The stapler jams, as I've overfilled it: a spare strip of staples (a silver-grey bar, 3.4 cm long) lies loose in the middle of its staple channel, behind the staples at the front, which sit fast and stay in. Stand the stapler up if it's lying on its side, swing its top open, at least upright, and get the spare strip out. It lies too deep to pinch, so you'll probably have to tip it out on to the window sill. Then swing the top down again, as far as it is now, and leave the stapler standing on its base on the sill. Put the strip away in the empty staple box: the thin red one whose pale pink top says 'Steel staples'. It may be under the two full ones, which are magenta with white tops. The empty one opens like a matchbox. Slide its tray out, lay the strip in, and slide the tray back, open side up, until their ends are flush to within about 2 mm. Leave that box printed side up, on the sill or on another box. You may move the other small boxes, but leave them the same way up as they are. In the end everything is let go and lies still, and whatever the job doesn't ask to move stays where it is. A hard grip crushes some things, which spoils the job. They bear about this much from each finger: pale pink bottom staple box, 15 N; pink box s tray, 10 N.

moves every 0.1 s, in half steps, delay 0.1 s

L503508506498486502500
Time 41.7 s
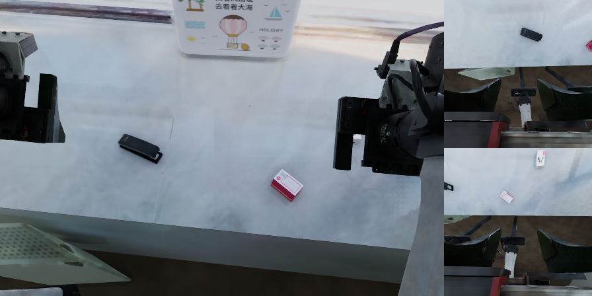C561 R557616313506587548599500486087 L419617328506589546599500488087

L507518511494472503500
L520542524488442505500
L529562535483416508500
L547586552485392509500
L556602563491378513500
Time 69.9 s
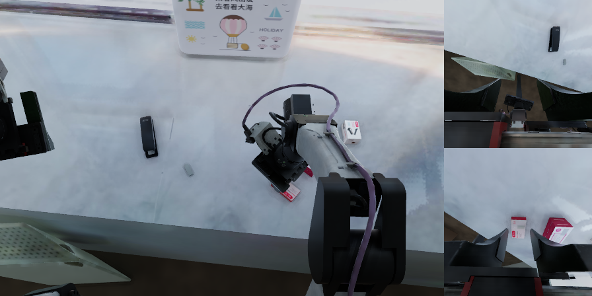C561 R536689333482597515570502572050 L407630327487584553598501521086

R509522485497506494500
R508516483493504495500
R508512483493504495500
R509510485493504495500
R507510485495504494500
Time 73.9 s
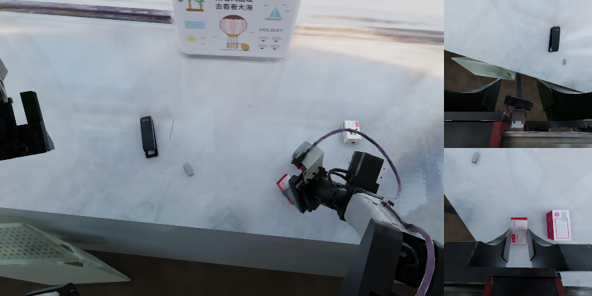C561 R539685329440556558573508568036 L407630327487584553598501521086

R474442523513496505500
R476438526514496503500
R487438529516496500500
R495440531518496498500
R501444528518496498500
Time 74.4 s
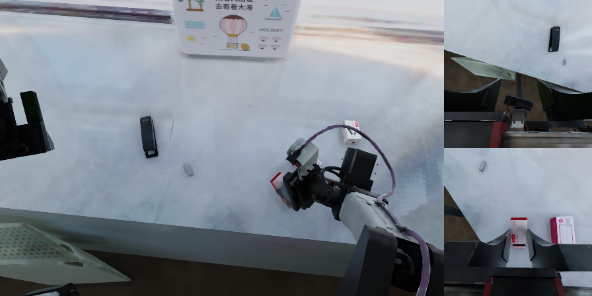C561 R536682330438555557572510569036 L407630327487584553598501521086

R500448524518496498500
R498452522516498498500
R498452520516498498500
R500452520516496498500
R500452520516496498500
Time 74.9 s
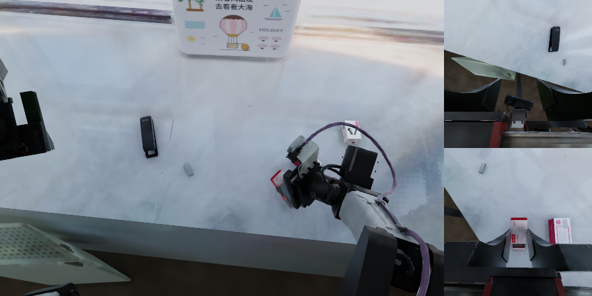C561 R535681330439554557572509569036 L407630327487584553598501521086

R500460518514496499500
R497474510510496501500
R494490503
R494496499
R494498499
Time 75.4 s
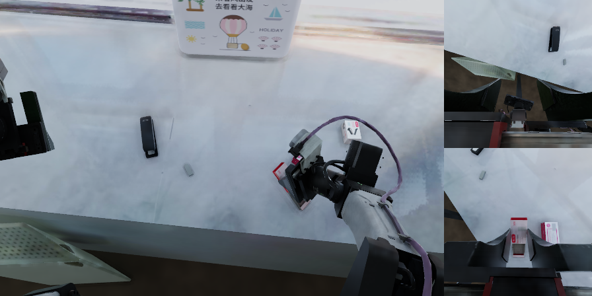C561 R536676333439551560572504570036 L407630327487584553598501521086

R496498500
hold
hold
hold
hold
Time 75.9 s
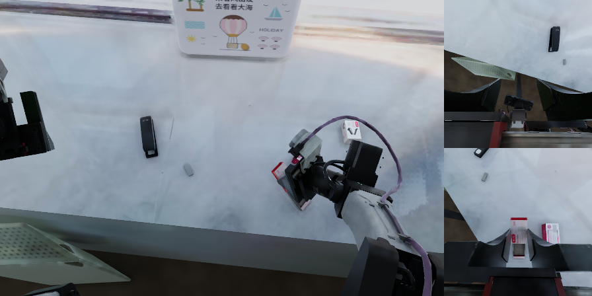C561 R535675333438550560571504570036 L407630327487584553598501521086

R504502500
R508504497
R509508493
R513510489
R509512487
R511516487
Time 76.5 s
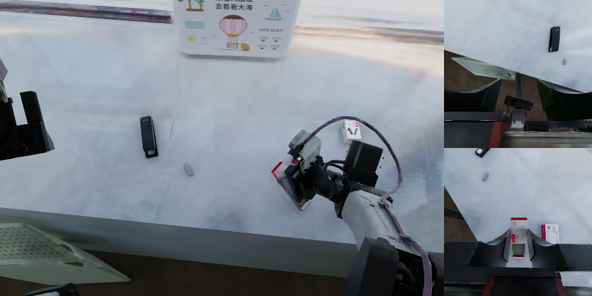C561 R536675333437550560570502572036 L407630327487584553598501521086

R507514487
R505516487494502501500
R505516487494504501500
R505516487492504503500
R505516487492504503500
R505516487492504503500
R503516488494502501500
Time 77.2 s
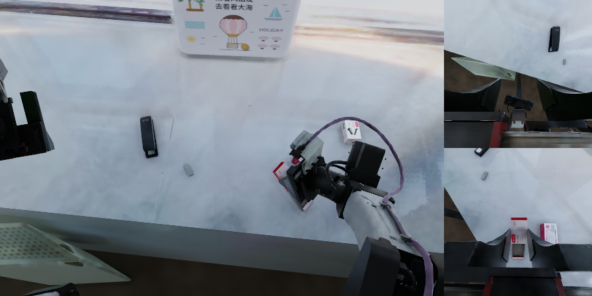C561 R537675332437549560570501571036 L407630327487584553598501521086

R501514488494502501500
R499514490494502501500
R499512492
R502508496
R502506498
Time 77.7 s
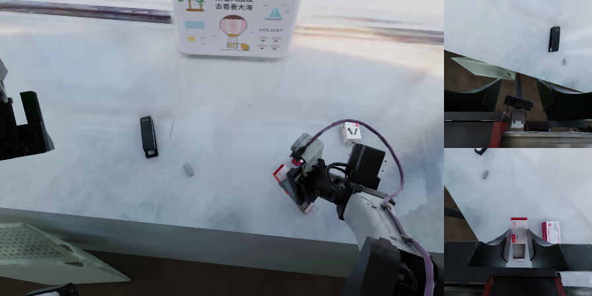C561 R536676331437550559570503571036 L407630327487584553598501521086

R502504500
R502504500
R502504500
R502504500
hold
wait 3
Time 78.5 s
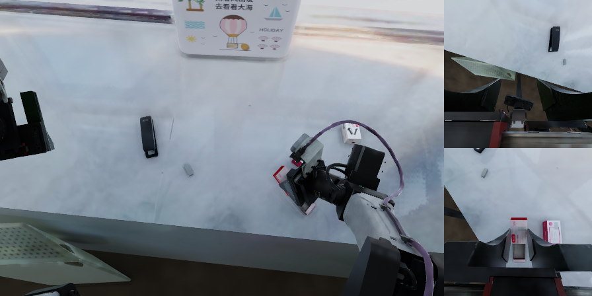C561 R537677331438551560571503571036 L407630327487584553598501521086

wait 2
R502500500
R504500500
R506502495
R507502491498500500500
R505508489491500495500
R501514488485498489500
R501514490482498484500
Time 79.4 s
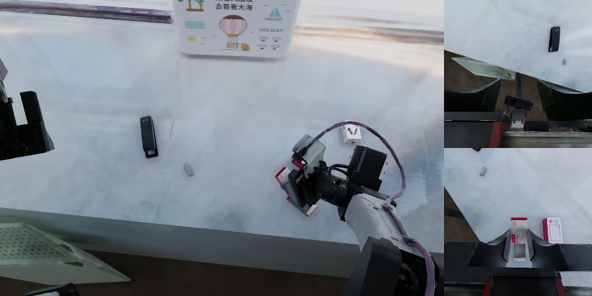C561 R538678329440554559572506569036 L407630327487584553598501521086

R506510495484498479500
R506502503488496479500
R507500507488496477500
R509504509488496477500
R507506509488496477500
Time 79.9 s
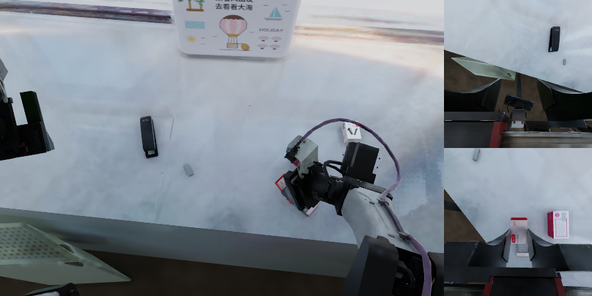C561 R538682328446566552573506568036 L407630327487584553598501521086

R507508509486496477500
R507508509486496477500
R507508509486496475500
R507510507486496477500
R507510505484498477500
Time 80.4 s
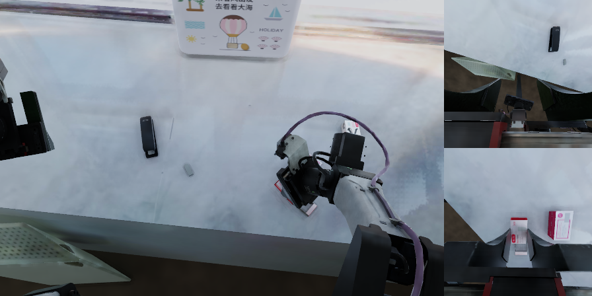C561 R538686328454577544573504569036 L407630327487584553598501521086

R509510507484498477500
R509512505484498475500
R510516503482500476500
R510520501482500476500
R512520501482500476500
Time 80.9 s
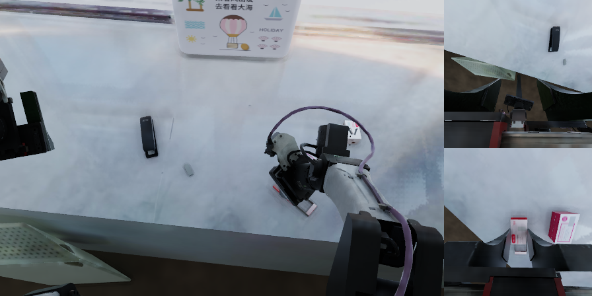C561 R538688329462585536572503570036 L407630327487584553598501521086

R512518501482500478500
R512520499482500480500
R510520499487500485500
R508518501491500489500
R510512501493500491500
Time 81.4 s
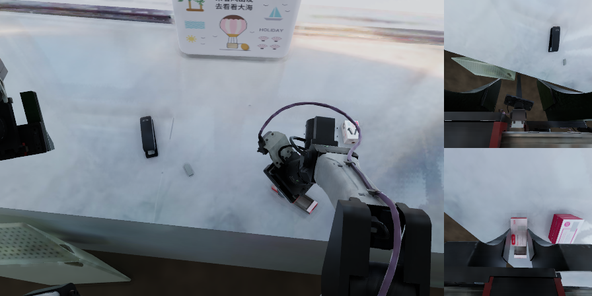C561 R538690329467590530571502570036 L407630327487584553598501521086

R510510501495500490500
R510510501495500490500
R510510501495500490500
R510510501495500492500
R510510501495500492500
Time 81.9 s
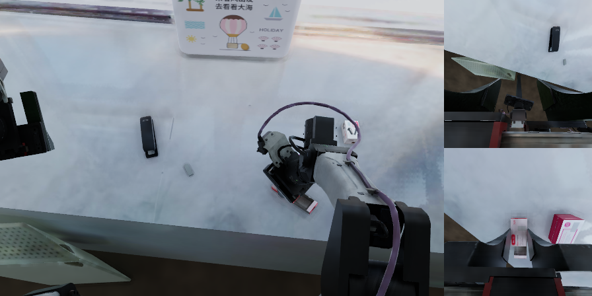C561 R538690329468590530571502570036 L407630327487584553598501521086

R510510499495500492500
R508510497495500492500
R508510497495500494500
R508510499497500494500
R508508499
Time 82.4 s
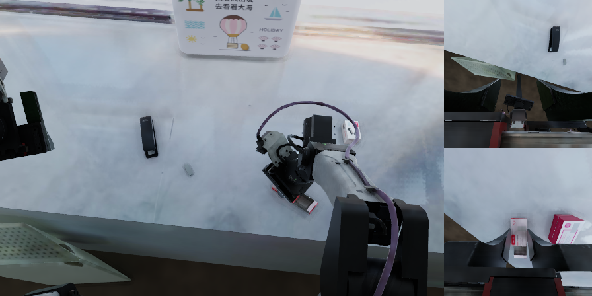C561 R538690329469591528571503570036 L407630327487584553598501521086

R508508497
R508508497
R508504497498500498500
R508498495500500500500
R503482494505500508500
R497466494509498515500
R522462494518494518500
R543458492524488522500
R563460488528484523500
R569460485531480525500
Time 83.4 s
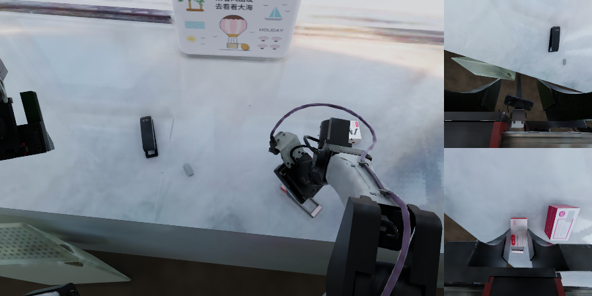C561 R548690328466588533573503568036 L407630327487584553598501521086

R566468496526482524500
R561474510520486522500
R550480541516490517500
R546482558511494513500
R530488557513496509500
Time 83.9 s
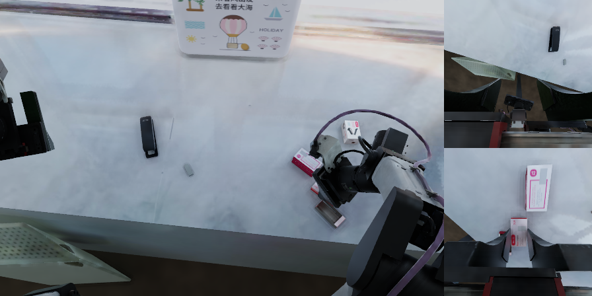C561 R565690330461584538573503569036 L407630327487584553598501521086

R517494549515496507500
R499492528513496509500
R490494517511494509500
R487494513511494509500
R487494513511494509500
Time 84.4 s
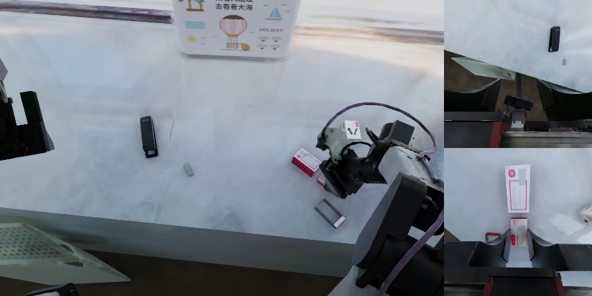C561 R568691334461584538573503569036 L407630327487584553598501521086

R487494513509494509500
R487494511509494509500
R487494511509496509500
R489494513509496509500
R491494509507498507500
R493494507505498506500
R496494504
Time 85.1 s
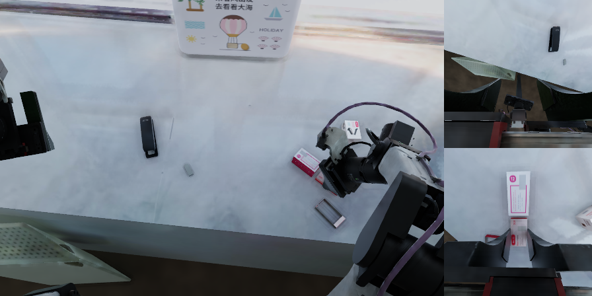C561 R567691335457581541571503570036 L407630327487584553598501521086

R498496502
R500496502
R502496500
R502496500
R502496500
R502496500
R502496500
R502496500
R502496500
R502496500
R498496502
R494496505
R493496509
R491496513
R493496511
R493496511
R493496511500502500514
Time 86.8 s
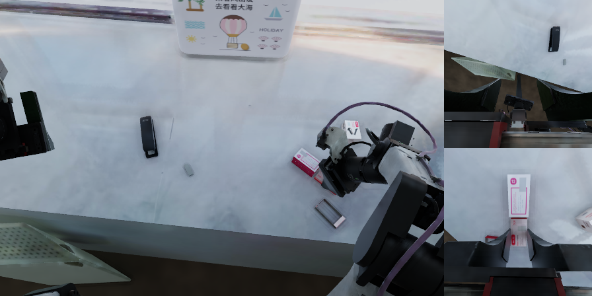C561 R566691336456580541571503570036 L407630327487584553598501521086

R495496511500502500514
R495496511502502498510
R495496509
R497498508
R500498504
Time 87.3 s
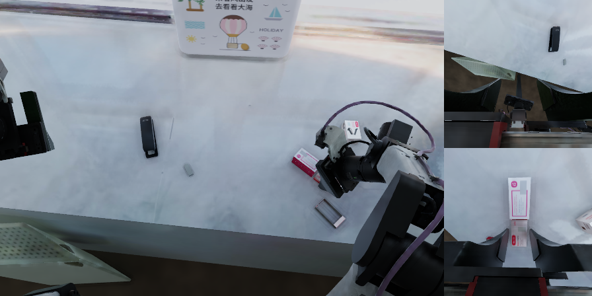C561 R565690336456580541571504570049 L407630327487584553598501521086

R502492500500500500500
R500486496498500500500
R499468488496500500500
R498450482494502503500
R504450459500504500500
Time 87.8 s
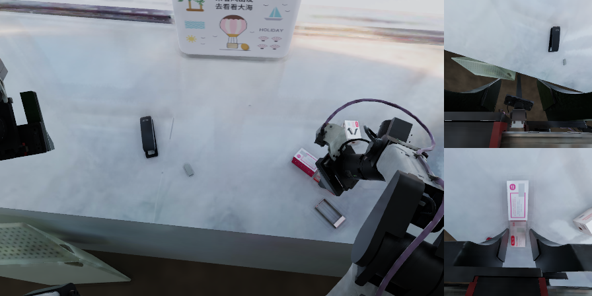C561 R565689337456580541572504570049 L407630327487584553598501521086

R510452441508506497500
R507464407510508499500
R509482381508510501500
R506494391508508503500
R503494407508504501500
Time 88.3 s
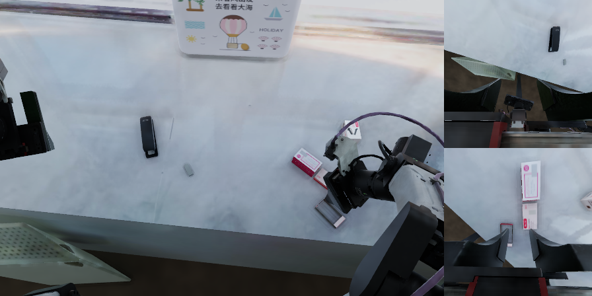C561 R567684320460580545577504563049 L407630327487584553598501521086

R497498444508500501500
R491504465504498502500
R488504481
R489502487
R491498491504496502500
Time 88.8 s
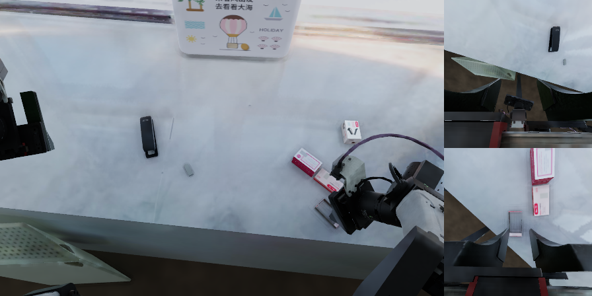C561 R568685314460579546579504561049 L407630327487584553598501521086

R491498491504496502500
R493498491504496502500
R493498491
R493498493
R495496494
R498494498
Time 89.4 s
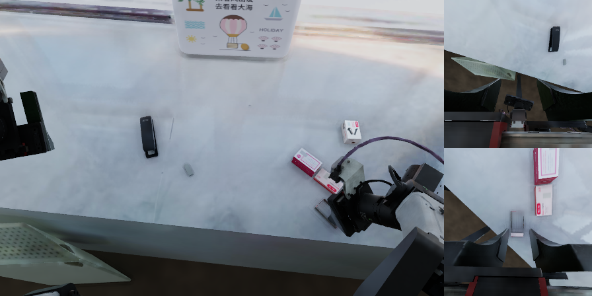C561 R567685313459578547578503563049 L407630327487584553598501521086

hold
hold
hold
hold
R498506502500504500500
R497512506502504498500
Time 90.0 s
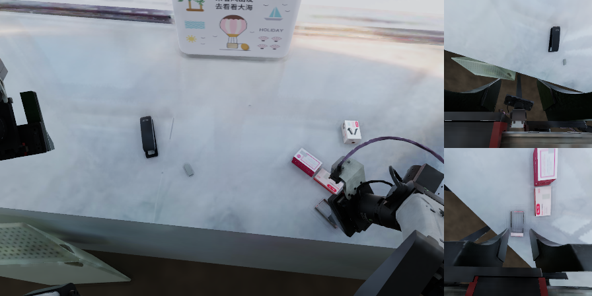C561 R567685313459578547578502563049 L407630327487584553598501521086

R497520510504504498500
R502524518506506495500
R503522512502506498494
R498522504498504500494
R496516502
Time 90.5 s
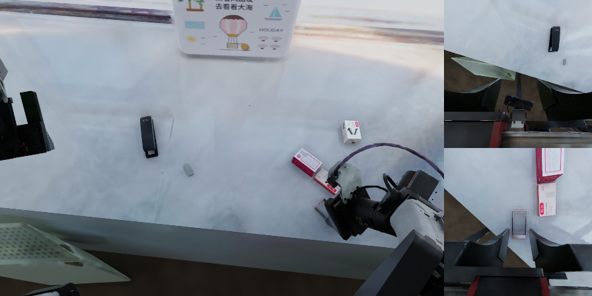C561 R566688312460578549579501562044 L407630327487584553598501521086

R496514500
R496512502
R498510504
R498510504
R498510504
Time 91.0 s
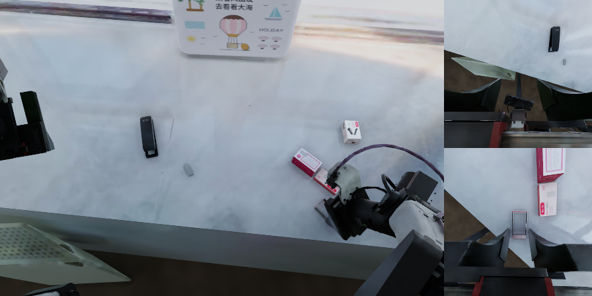C561 R566688312460578549579501561044 L407630327487584553598501521086

R498510502
R498510502
R500510500
R500508498
R502504498
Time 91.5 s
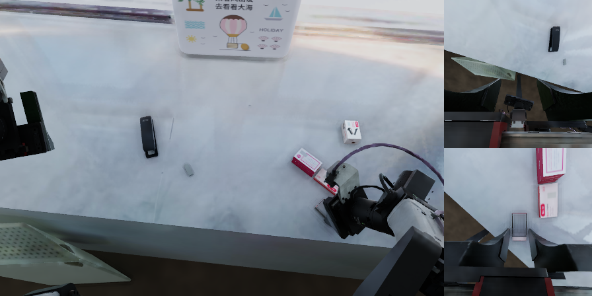C561 R565690313460578548579503561044 L407630327487584553598501521086

hold
hold
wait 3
R502502498500500500494
R502500498500500500494
R500500500500500500490
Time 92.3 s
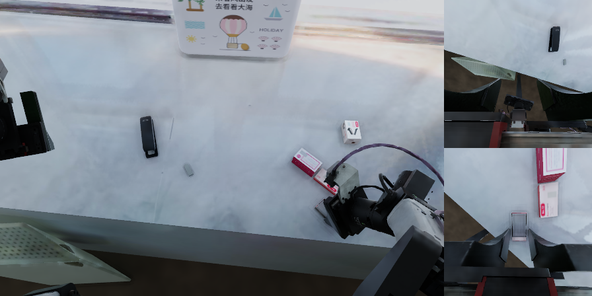C561 R565690313460578548579503561039 L407630327487584553598501521086

R500500500500500500493
R500500500500500500495
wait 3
R502498496
R501494494
R509488491496500500500
R513482491492500499500
R532480499485502493500
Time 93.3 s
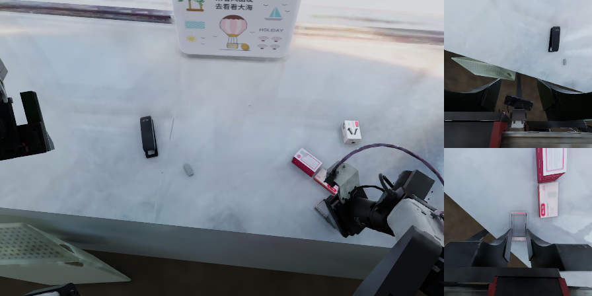C561 R565689312460578548579503561033 L407630327487584553598501521086

R551480511481506488500
R562482518479508486500
R562486516477508486500
R555486513477510488500
R551486513479510490500
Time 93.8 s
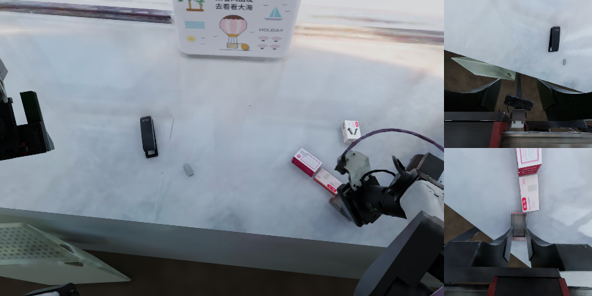C561 R577687318470586541581501558033 L407630327487584553598501521086

R534490517487508493500
R518496520496504496500
R501498510
R499498506498502502500
R503494506
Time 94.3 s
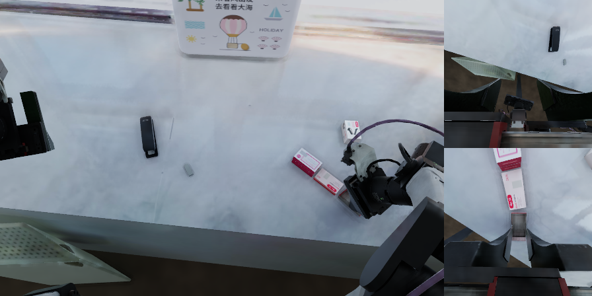C561 R581688320473588539583501556033 L407630327487584553598501521086

R503494506
R503494506
R503492506
R503492506
R503492506
R502494504
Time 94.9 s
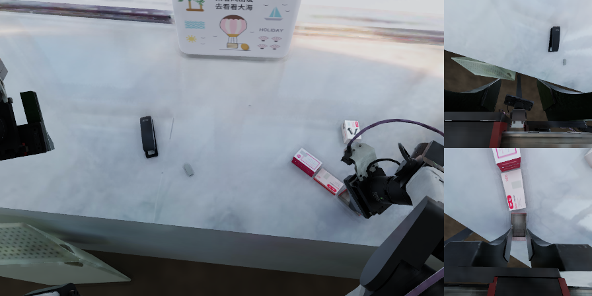C561 R581688321473588539583501555033 L407630327487584553598501521086

R500496502
hold
R496500496
R496500496
hold
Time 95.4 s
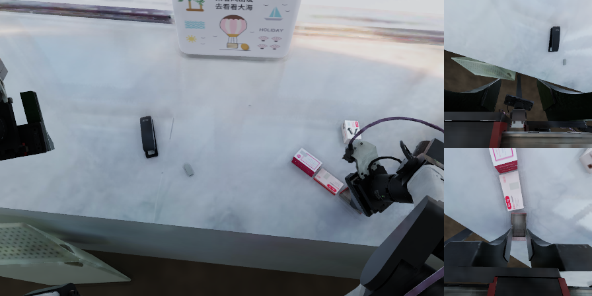C561 R581687321473588539583501555033 L407630327487584553598501521086

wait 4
R500500502
R498502502
R498504504
R496506504
R496506504
